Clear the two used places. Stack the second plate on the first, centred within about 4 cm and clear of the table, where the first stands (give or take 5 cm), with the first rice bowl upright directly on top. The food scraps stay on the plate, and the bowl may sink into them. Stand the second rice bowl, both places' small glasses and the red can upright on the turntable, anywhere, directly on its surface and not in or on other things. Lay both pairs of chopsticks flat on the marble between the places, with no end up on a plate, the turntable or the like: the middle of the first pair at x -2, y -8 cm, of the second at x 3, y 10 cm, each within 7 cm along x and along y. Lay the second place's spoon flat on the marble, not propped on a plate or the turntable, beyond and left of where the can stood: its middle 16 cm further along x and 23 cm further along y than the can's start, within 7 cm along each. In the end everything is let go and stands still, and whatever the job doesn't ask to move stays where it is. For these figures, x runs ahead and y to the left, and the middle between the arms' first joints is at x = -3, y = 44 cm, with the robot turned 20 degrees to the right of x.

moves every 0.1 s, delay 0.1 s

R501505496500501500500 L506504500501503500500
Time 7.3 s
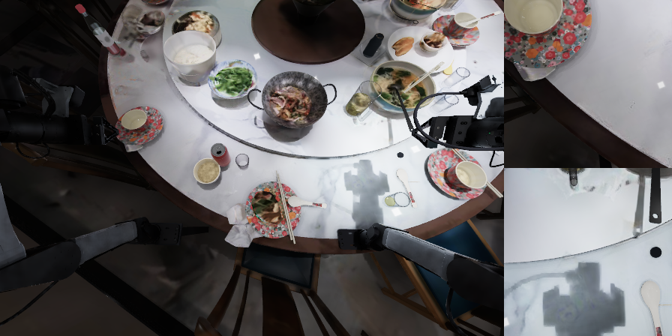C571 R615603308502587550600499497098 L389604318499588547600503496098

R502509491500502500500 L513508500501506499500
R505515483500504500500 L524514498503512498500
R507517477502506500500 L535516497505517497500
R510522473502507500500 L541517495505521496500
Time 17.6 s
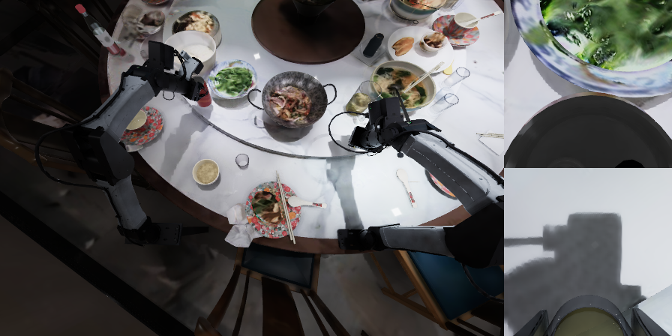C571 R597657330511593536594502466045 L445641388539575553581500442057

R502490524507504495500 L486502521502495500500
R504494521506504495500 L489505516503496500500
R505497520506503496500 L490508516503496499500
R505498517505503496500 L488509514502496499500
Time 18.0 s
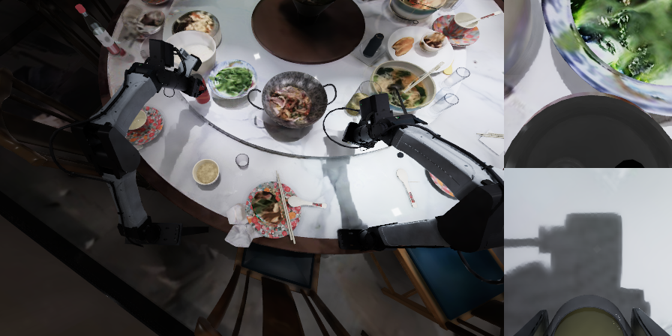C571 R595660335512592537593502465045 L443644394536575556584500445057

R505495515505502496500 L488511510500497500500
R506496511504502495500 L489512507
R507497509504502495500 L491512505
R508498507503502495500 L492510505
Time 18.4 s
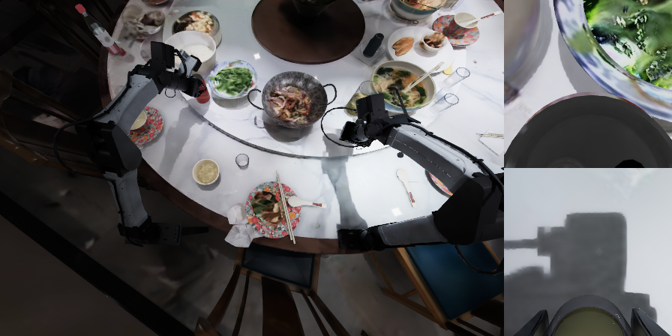C571 R594662337511591539593504465045 L442647396535574557585500447057

R508501504502503495500 L491512503
R509504503501503495500 L491513502
R509502502501503495500 L491511502
R509499502502502495500 L491508502
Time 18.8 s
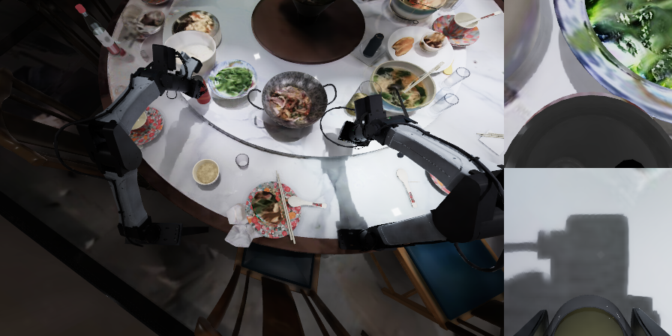C571 R594663338511591540593504464045 L442649396535574557585501447057

R509497502502502495500 L491505503
R509496502502502495500 L491505502
R509495503502502495500 L491505502
R509495503502502495500 L491505502
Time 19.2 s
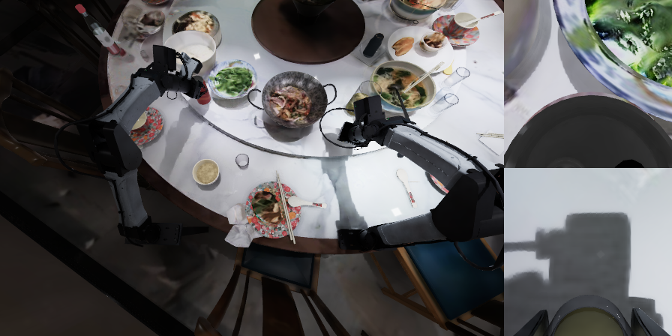C571 R594664338511591540593504464045 L442649396535574557585501447057

R509494503502502495500 L491504503
R509494503502502495500 L491504503
R509494503502502495500 L493504502
R509494503502502495500 L495504502
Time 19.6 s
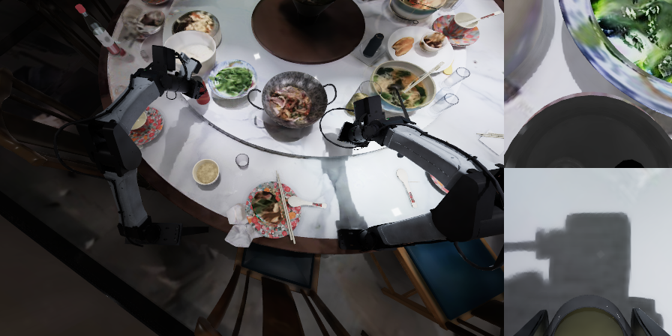C571 R594664338511591540593504464045 L441650396535574557585501447057

R509494503502502495500 L496504501
R507495503502502496500 L496504501
R505495502502501497500 L496504501
R503496502 L496504501
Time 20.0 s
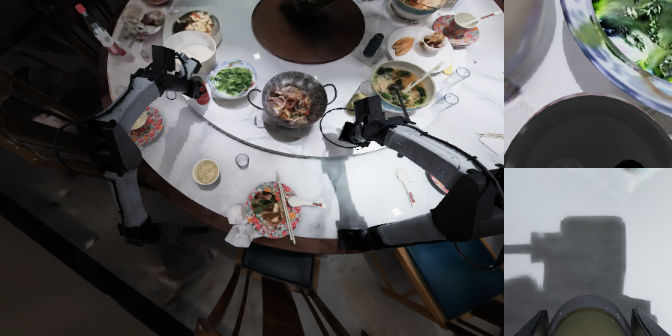C571 R595664338515590540593501463045 L441650396535574557585501447057

R502496502 L496503501
R501496502 L496503501
R501497501 L496503501
R501496501 L497502501
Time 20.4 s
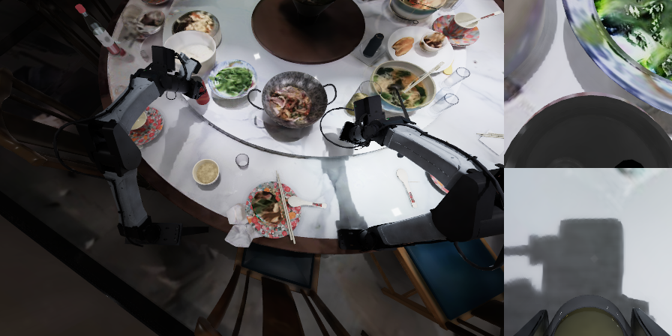C571 R596664339516590540593501463045 L440650396535574557585501448057

R501497501 L497502501
R501496501 L497502501
R501497501 L497501501
R501496501 L498501501
R501497501 L498501501
R501497501 L498501501
R501497501 L498501501
R501497501 L498501501
R501497501 L498500501
R501497501
R501497501
R501497501
R500497501 L499501501
R500497501 L499503501
R500497501500500500537 L499503500500499500537
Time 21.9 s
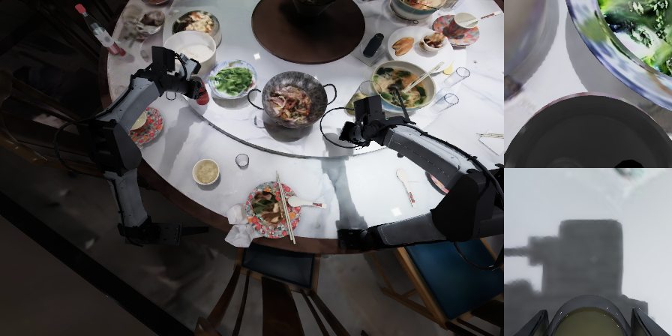C571 R596664339516590541593500463045 L440651397535574557585500448057

R500497501500500500537 L499503500500500500537
R500497501500500500519 L499503499499500500519
R500497501
R500497501
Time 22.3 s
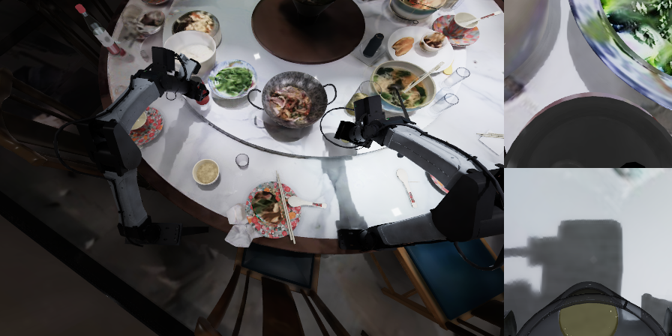C571 R596664339516590541593500462081 L439651397534574558585501448093

R500497501
R498488497 L497494494
R496479492 L494486488
R493459488 L487471478
R490441486506500501500 L483448470
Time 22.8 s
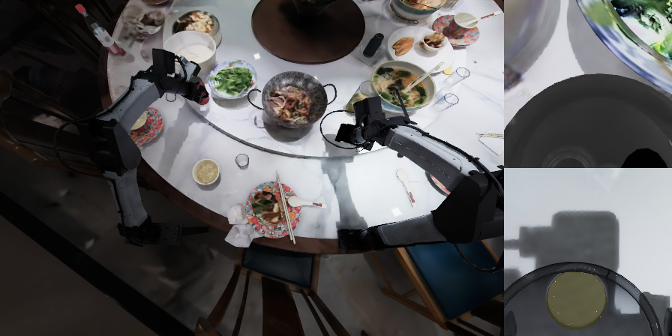C571 R596663334517592536593497463081 L438654395533577554586499449093

R504445487505499501500 L489432467506501499500
R518458488503499501500 L498430465509501498500
R527474487499498500500 L505445462506502499500
R534484487497496500500 L513468461503501500500
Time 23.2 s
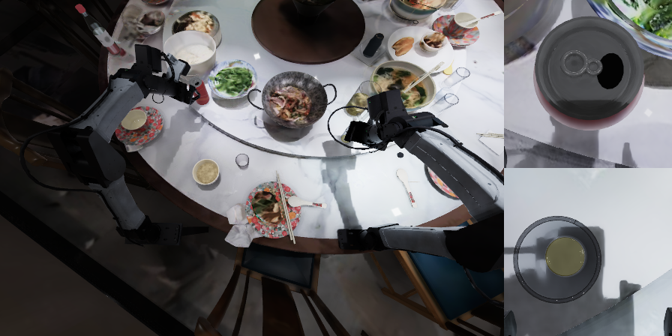C571 R599648328518591537593496463081 L433642385532577555587499451093

R535488489497494501500 L521482460501500501500
R536490489496493501500 L528487459500499501500
R522493493497493502500 L522484471
R522494494498492502495 L519481473503497500500
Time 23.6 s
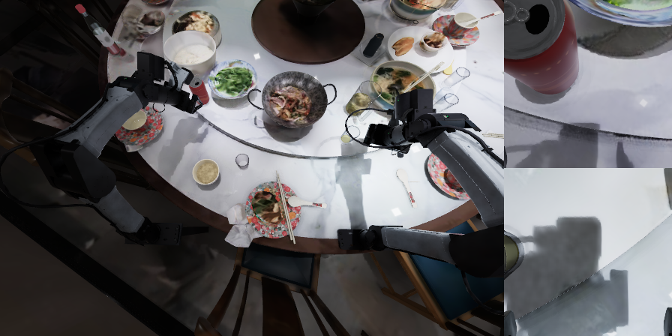C571 R612646322520593531593492464081 L438641372531580552586499450093

R526493493498492502495 L519482470503497500500
R535492489496493501500 L523484463502497500500
R523492493498493502500 L519482473503498500500
R523491496499492502500 L518482474503497500500
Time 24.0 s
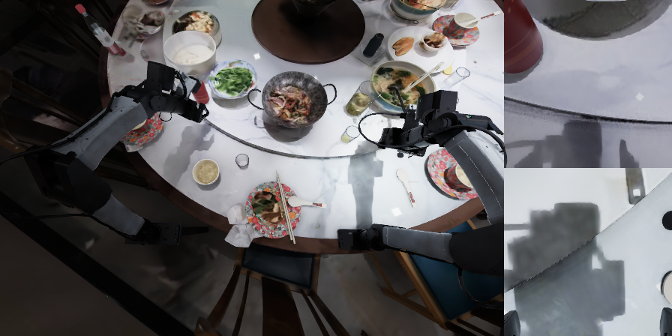C571 R623646318520595525594489468077 L444642363529581550587499451093

R526492494498492502500 L518485470503496500500
R535493491497492501500 L523487463502496500500
R524495496498493501500 L518484473503497499500
R524498496497492502495 L516484474503496499500
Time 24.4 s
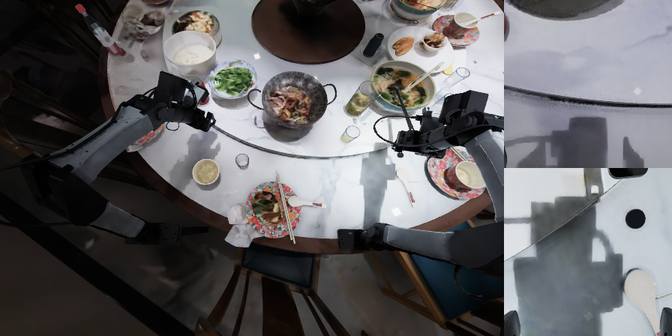C571 R633645314520595523595487471077 L451642353527583549588500452093

R528499494496492502495 L516487470502496500500
R537499491495493502500 L521489462501496500500
R525499496497493502500 L516487471502497500500
R525499496497493502500 L514488472502496500500
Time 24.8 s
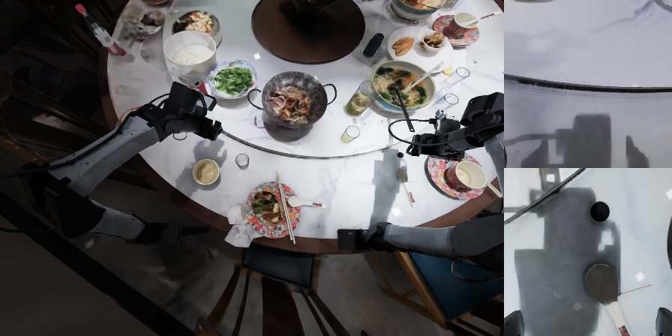C571 R644644310520597517596485476072 L458643344525584548589500454093

R529499494497493502500 L515489469501495500500
R538498491496493501500 L520491462500496500500
R526499495497493502500 L514488472502496499500
R526500495497493502495 L512488473502495499500
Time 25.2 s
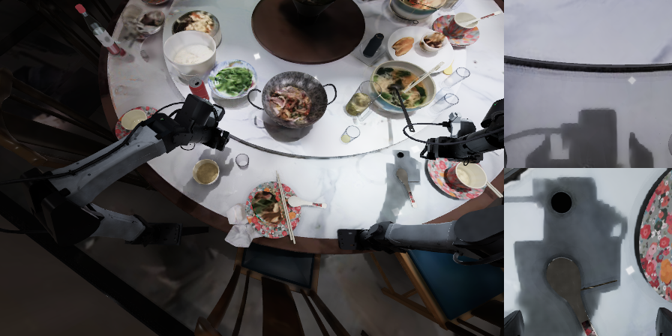C571 R654644306520597513596483480072 L464644334522586546589501455093

R530500494497493502495 L513489470502495499500
R539500491496494501500 L519490463501496500500
R528500494497494501500 L513490472502496499500
R528500494497493501500 L513489474502495498500
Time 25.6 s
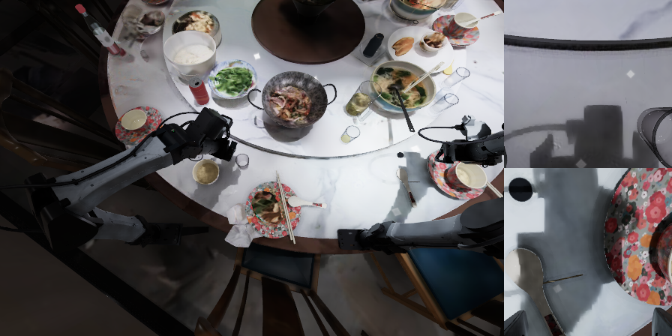C571 R664644303519598508597482485068 L470645325520587545590502457093

R532500492496493501500 L514490471502495499500
R540500489495494500500 L519491464501495499500
R530502492496495501500 L515490474502496498500
R526506494497495501495 L514492483502495498500
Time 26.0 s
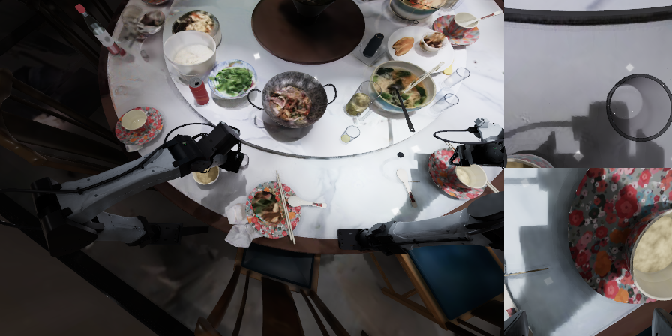C571 R675643299519598505598481490068 L475646314517589543591502459093

R524508494497496501495 L513496487502495498500
R524510493497497501500 L515498486502496499500
R522510494498497500500 L515498488502497499500
R519508496498497500500 L513496491502497498500
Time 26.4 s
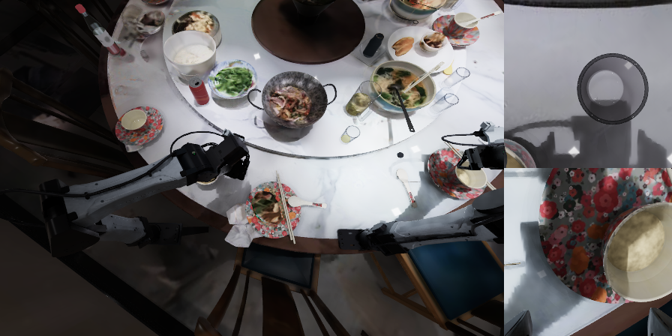C571 R681646297519598502598481494064 L478648309515589543592503462093

R516505498 L511493495502498498500
R513506500 L509493498503499498500
R510508500 L509495501503499498500
R509510501 L508497502503500498500
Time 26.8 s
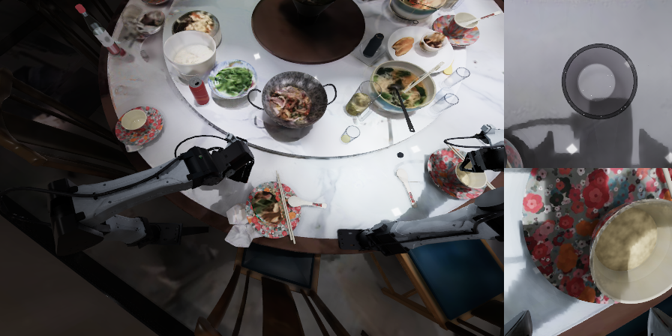C571 R684647296519598500598481497064 L480650307514590542593503464093

R508512500 L509498502503500498500
R507515498 L508499502503500498500
R505516497 L506499501
R503515496499501503500 L504498500
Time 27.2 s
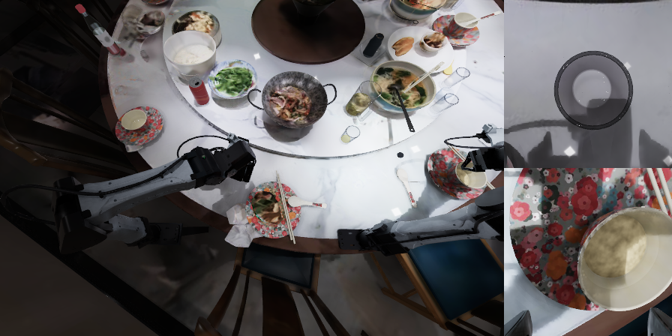C571 R687647297522598502598478497064 L482651308515589543593502464093

R500514496499501504500 L502497499
R499514496499500504500 L502497499
R499514496499500504500 L502497499
R499514496499501504500 L502497499
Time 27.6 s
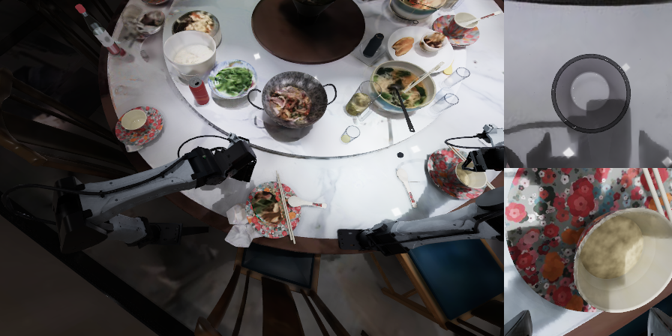C571 R687648297522597502597478497064 L482651308515589543593501464093

R499514497499501504500 L502497499
R500514497499501504500 L502497499
R500513496499501504500 L501497498
R499513496499501504500 L501497498
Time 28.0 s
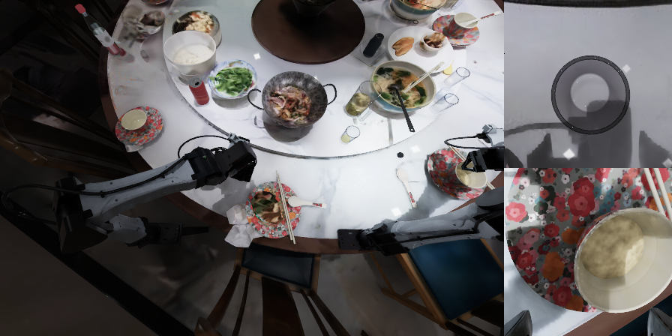C571 R687648297522597502597478497064 L482651308515588544593502464093

R500513497499501504500 L500498499
R500513497499501504500 L500498500
R500513497499501504500 L500498499
R500512496499501504500 L500498499
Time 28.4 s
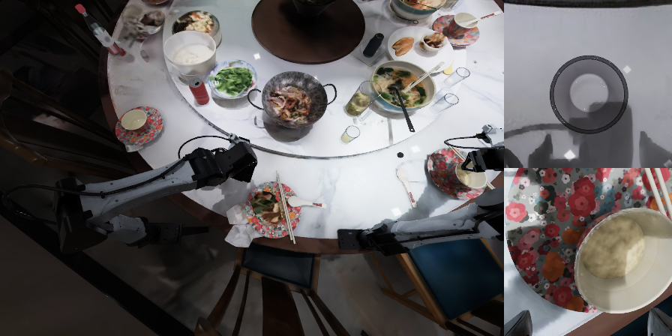C571 R687648297522598502598478497064 L482651308515588545593502464093

R500512497499501504500 L500498499
R499510497499500503500 L500498499
R498508498
R498507498
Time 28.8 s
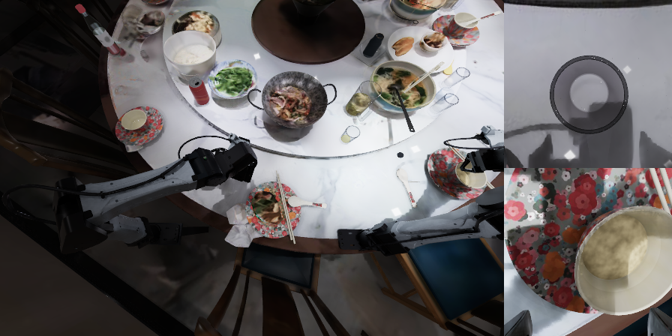C571 R688649297521598501598479497064 L482651308515588545593502464093

R498507498
R498507498
R498507498
R498507498
R499506499
R499505499
R499504500
R499503500 L500498500
